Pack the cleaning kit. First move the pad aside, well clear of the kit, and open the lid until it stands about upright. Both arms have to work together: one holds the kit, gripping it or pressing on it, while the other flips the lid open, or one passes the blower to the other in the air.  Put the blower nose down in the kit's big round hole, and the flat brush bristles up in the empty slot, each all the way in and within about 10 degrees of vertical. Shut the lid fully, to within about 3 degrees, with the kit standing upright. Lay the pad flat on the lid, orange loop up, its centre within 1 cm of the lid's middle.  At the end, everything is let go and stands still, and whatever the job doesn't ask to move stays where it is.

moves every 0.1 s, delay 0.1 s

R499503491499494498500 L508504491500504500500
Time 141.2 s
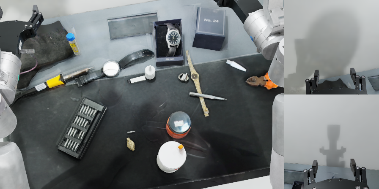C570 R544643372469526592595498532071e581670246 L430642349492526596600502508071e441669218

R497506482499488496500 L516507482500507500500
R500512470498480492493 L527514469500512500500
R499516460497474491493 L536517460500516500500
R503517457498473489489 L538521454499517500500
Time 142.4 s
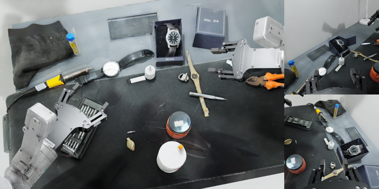C570 R537659322417555511505487599035e626643245 L475661301557524578580501441071e432655172

R498513459498472490494e519461525 L541521453499518500500
R501516459499472489500 L541520453499518499500
R498513460498471490500 L541520453499518499500
R496511462498472491500e507450537 L539520455499518500500
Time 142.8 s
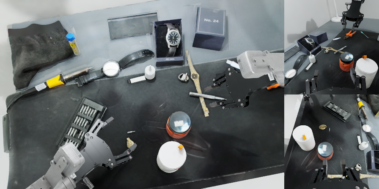C570 R535666302427564474462494592030e631630255 L493669282576524561562501422071e430649165

R502511465500473490500e503447538 L537519457499517500500
R502506476501479493500e498459530 L526514469499512500500
R501502485502485495500e495470524 L517509479499508499500
R501498498502494497500 L508505490499504500500
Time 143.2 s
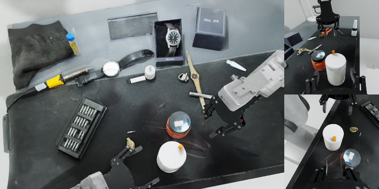C570 R535671289445570454436501577030e631616266 L504674269586524545547501412071e428646164

R500496503 L503503497
R500499502
hold
hold
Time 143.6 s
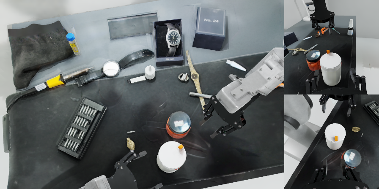C570 R535670290446571454435500576030e630614269 L505675268586525544546500411071e427646164

hold
R487503493500498500500
R475507485500497500500
R467509479500496501500
R467511478500496500500
R476512482500497500500e489503514
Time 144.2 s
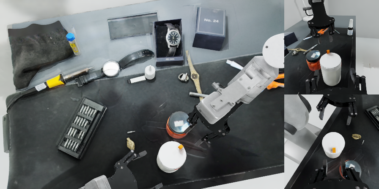C570 R524673284448571453433500574030e627617272 L505675268586525544546500411071e427646164

R485512486e493498509
R494506495500499500471
R497502497500499500471
R499501500500500500483
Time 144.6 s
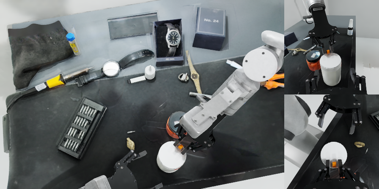C570 R520677280449571451431500573007e624617275 L505675268586525544546500411071e427646164

R500500500500500500495
R500500500500500500495
R500501500500500500495
R502491501
R505482501500502500495
R526486510501510501495
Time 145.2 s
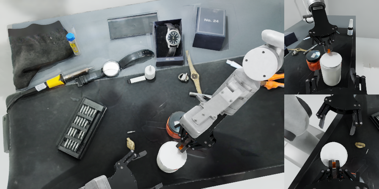C570 R521673280448570451432501573007e627615272 L505675268586525544546500411071e427646164

R547496517501517500495
R558506520500520499495
R557509518500519499495
R547520514500515499495
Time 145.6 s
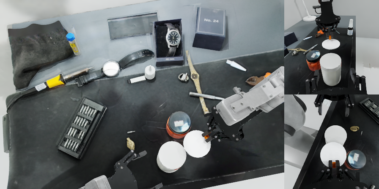C570 R540673288437570466452499587007e636607259 L505675268586525544546500411071e427646164

R538529510500510499495
R528540506499505499495
R523546505
R516543502
